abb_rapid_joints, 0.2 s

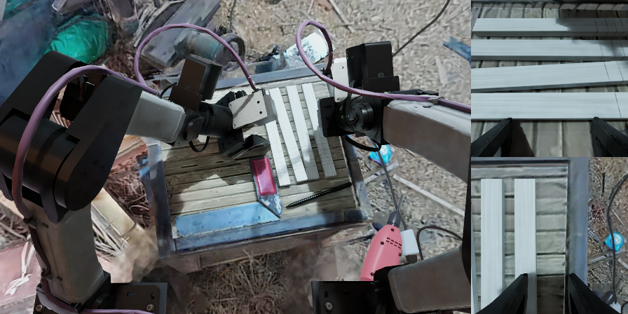R joints 7 92 42 -12 -2 -1, 341 -183 42, 45 9 -89, 15 -99 -2, 31. L joints -26 117 50 13 38 42, 328 -45 12, 15 -76 -63, -98 -18 -2, 60. Camera 2 -2 698, 36 1 -93, -1 -100 -1
T_ROB_R: MoveAbsJ [7.2,92.5,41.7,-11.7,-1.8,-1.2], vmax, fine, tool0;
T_ROB_R: g_MoveTo 30.5;
T_ROB_L: MoveAbsJ [-25.7,117.2,50.4,13.1,38.3,41.6], vmax, fine, tool0;
T_ROB_L: g_MoveTo 60.0;

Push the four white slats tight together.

T_ROB_R: MoveAbsJ [6.7,92.9,41.7,-12.7,-2.5,-2.4], vmax, fine, tool0;
T_ROB_R: g_MoveTo 29.7;
T_ROB_L: g_MoveTo 60.4;
